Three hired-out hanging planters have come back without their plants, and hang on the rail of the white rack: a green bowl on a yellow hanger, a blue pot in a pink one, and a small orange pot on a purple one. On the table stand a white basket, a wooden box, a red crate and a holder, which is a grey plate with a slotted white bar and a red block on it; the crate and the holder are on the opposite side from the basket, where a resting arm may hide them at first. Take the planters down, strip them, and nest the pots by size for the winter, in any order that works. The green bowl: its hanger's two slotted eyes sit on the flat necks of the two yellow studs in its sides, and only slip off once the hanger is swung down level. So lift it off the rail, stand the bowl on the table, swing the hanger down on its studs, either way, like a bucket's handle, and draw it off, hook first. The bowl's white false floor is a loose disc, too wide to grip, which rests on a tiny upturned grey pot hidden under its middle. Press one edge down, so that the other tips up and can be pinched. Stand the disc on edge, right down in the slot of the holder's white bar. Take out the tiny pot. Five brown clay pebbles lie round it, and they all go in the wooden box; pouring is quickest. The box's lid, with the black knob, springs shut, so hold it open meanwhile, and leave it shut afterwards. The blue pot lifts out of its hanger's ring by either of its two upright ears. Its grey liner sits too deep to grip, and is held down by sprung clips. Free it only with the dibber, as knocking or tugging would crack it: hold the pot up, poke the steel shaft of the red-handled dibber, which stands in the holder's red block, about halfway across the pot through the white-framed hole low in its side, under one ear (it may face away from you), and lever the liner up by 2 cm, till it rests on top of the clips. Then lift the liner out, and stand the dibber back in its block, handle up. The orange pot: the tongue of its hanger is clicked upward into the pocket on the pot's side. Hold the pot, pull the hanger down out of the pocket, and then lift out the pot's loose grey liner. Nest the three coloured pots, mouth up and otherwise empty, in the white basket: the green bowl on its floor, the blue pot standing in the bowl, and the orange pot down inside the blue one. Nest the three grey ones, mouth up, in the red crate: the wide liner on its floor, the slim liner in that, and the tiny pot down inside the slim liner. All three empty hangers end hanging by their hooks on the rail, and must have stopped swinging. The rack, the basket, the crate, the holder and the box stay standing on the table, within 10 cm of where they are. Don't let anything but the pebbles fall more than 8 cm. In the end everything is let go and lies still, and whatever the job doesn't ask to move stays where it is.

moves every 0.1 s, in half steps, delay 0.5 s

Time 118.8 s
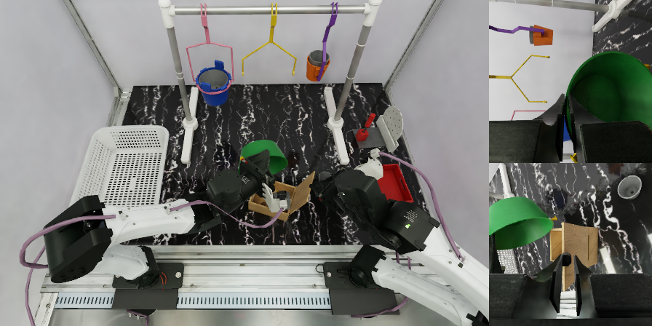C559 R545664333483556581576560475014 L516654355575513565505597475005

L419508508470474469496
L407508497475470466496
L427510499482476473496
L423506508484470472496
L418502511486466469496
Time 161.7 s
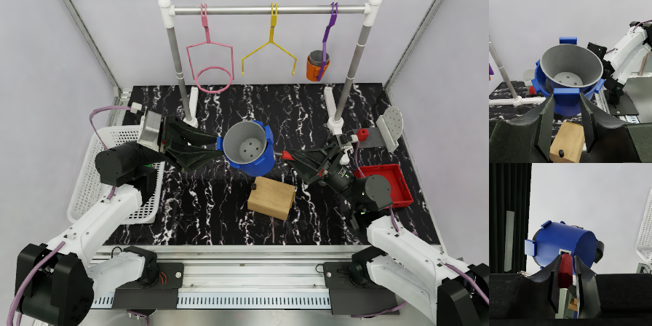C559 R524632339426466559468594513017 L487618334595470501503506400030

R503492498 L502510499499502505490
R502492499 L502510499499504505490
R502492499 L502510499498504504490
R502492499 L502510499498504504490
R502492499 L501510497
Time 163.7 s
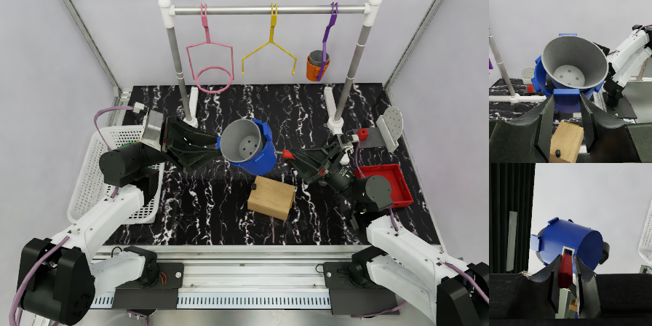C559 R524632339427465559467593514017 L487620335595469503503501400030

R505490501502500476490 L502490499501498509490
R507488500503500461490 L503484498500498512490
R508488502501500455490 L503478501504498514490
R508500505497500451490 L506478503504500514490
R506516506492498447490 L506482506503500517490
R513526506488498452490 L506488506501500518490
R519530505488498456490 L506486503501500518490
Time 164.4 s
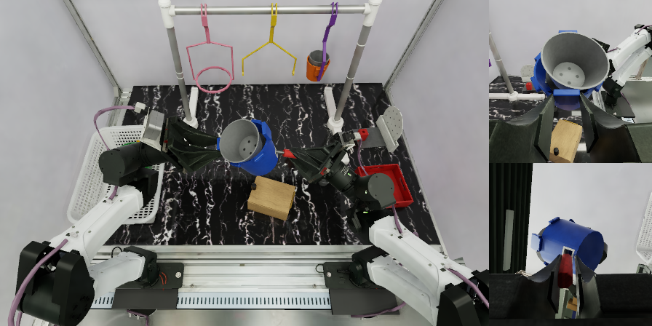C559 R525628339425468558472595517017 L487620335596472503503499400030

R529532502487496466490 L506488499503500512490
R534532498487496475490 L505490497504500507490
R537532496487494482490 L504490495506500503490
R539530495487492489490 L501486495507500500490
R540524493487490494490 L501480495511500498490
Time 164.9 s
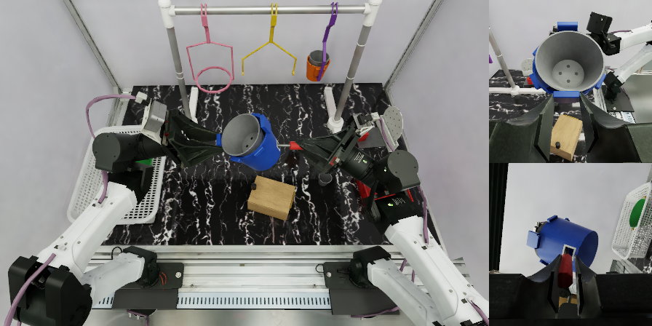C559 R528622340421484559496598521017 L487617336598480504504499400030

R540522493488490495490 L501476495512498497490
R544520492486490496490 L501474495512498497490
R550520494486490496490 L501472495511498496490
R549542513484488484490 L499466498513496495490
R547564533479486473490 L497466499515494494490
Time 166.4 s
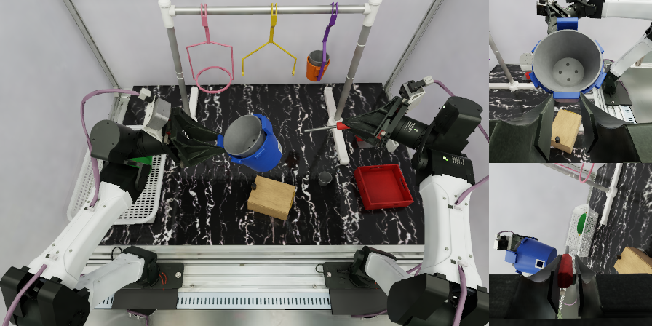C559 R557626356424512564535591524017 L488616335599484503503501400030

R542588524473498470490 L554568545500512516490
R542588524473498470490 L556570544501512518490
R541588522472496472490 L555572542501514518490
R541588522472496472490 L556572539500514519490
R539586523471496471490 L554574536500516519490
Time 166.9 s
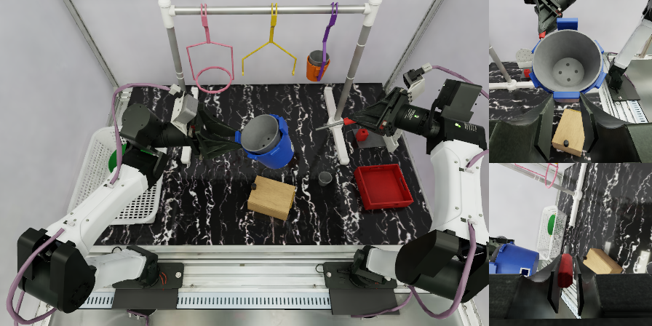C559 R566634368431530566556580521017 L499626344599491496496502400030

R537586520472496472490 L552574532499516517490
R536586518471496471490 L553574531499518517490
R536588518471496471490 L552576529499520517490
R532588518472496472490 L551572528499520517490
R529590518471496471490 L551572523498522515490
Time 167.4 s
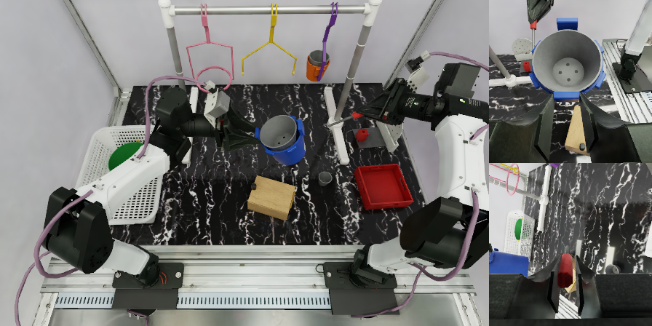C559 R577641379443546569574566517017 L510637354600500491491504400030

R531590517471496471490 L552572521496522516490
R532588518471494471490 L551570519496524516490
R536590521472494468490 L531554505494520513490
R539596523471496466490 L511536487492518507490
R530594515470494469490 L495520473490514503490
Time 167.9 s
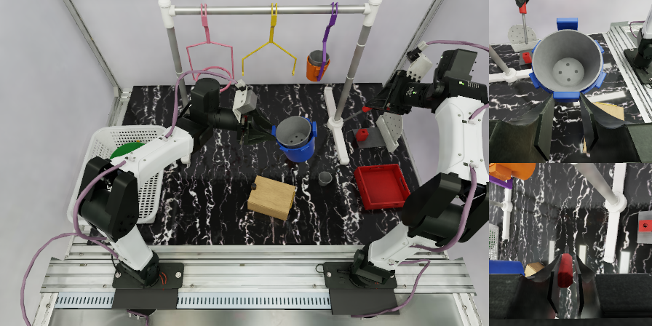C559 R587648390459558570587548511017 L521648364599510487486505401030

R532594518470496469490 L494506471491514501490
R535590519472496468490 L494502471492514498490
R534586517473494470490 L494502471492514498490
R528590511472494472490 L495500473492514498490
R522588506472494477490 L496500474492514498490
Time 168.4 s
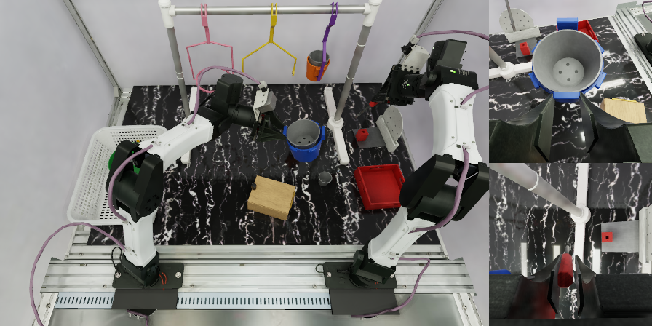C559 R597654401476567571596527506017 L528657370597517483482505402030

R514584501474492480490 L496500477494512497490
R508578498477492485490 L497498483496510498490
R501576490478490490490 L498498489499506498490
R494576485479490496490 L499500494
R488580479477490500490
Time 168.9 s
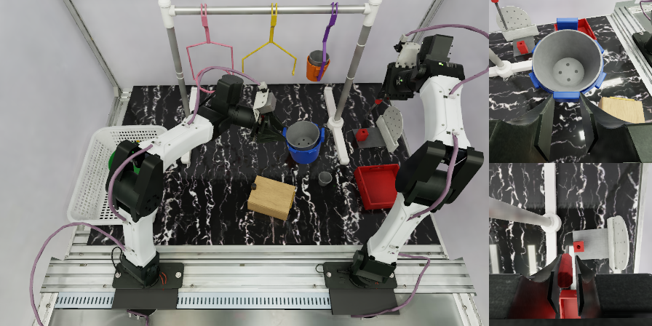C559 R606661409493572569600508502017 L528658369597518481480503402030

R483588475473488502490
R481596472472488503490
R480598470472488503490
R479596468470488504490
R479588468471488506490
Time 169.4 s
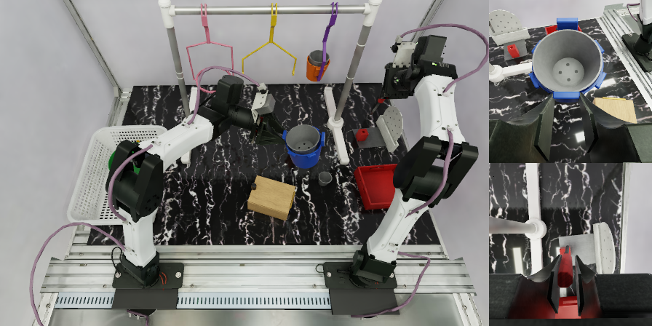C559 R609663413500571570600500501017 L528657367596516476476501403030

R479578468473488505490
R479578468473488505490
R478578467471488506490
R477580465471488506490
R478576467472490507490
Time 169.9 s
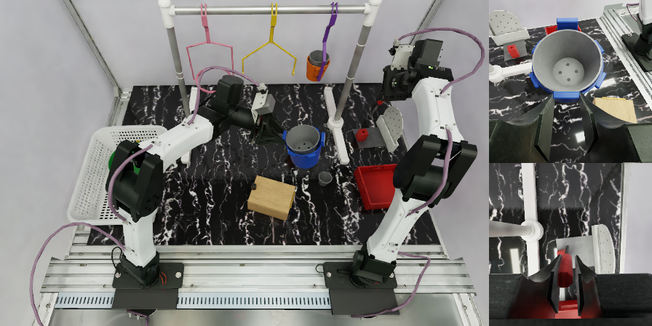C559 R609666414500571570600499501017 L528657367596516476475502403030

R481560467476492507490
R486532473484496505490
R489506481493498504490
R492494491
R495490496
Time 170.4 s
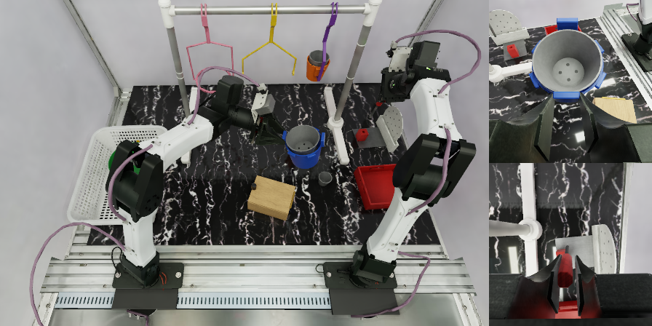C559 R609671413499575566600498503017 L528657367596516476475501403030

R496488498
R498486501
R500486500
R501486502
R501486502
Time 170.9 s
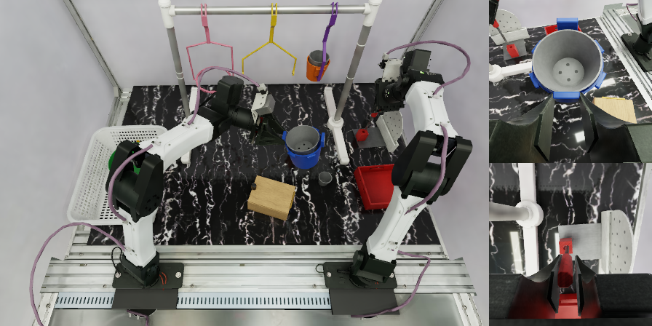C559 R607677410496580560600501505017 L528657367596516476475501403030

R501486502
R501486502
R501486502
R501488502
R501492502
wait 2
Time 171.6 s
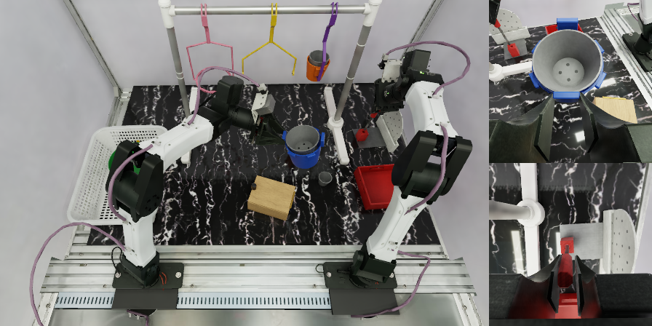C559 R607677409496580560600501506017 L528658367596516477476501403030

hold
R500504500
R498506501
R498512501
R498516501
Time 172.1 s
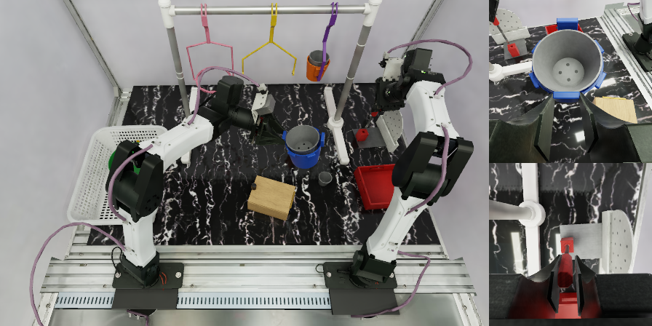C559 R607676409496579561600501505017 L528658367596516477476501403030

R499516503
R500514504
R501514506
R501512506
R501512506
R501516506
R501516506
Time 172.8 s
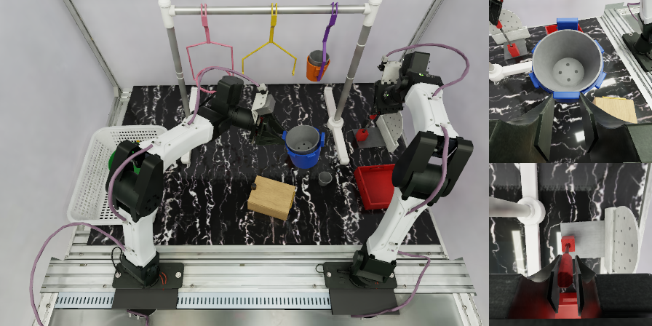C559 R607679408496580559600502505017 L528658367596516477476501403030

R501516506
R501516506
R500516504
R500518504
R501518506
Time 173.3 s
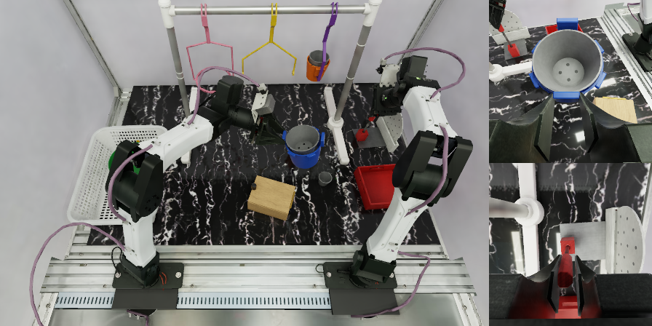C559 R607682409496580560600501505017 L528657367596516477476501403030

R501516506
R501516506
R501518506
R500518504
R500520504
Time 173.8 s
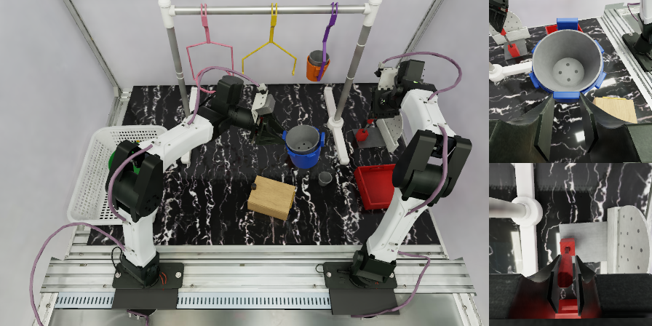C559 R607685408496580560600501505017 L528657367596516477476501403030

R501520506
R501518506
R501514506
R501510506
R500510504
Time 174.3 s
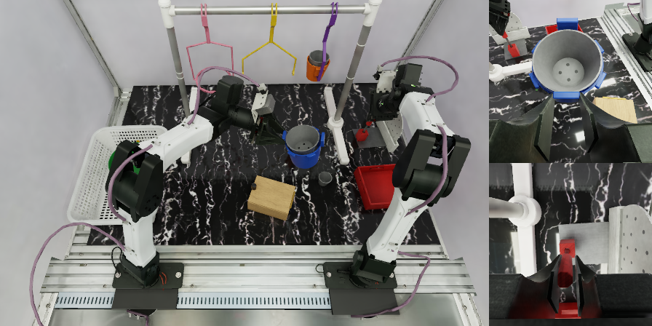C559 R607688408496580560600501505017 L528657367596516477476501403030

R500508504
R500508504
R500508504
R500508504
R500508504
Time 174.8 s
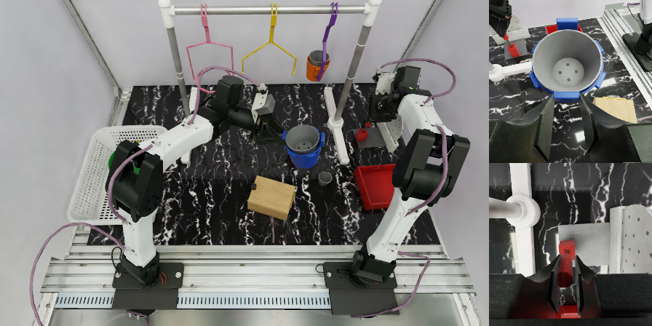C559 R607689409496579561600501505017 L528657367596516477476501403030

R500500500
R500500500
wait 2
R500500500500500500519 L501502502502500511490
R500500500500500500519 L503502501505500520490
R500500500500500500517 L504500502507500528490
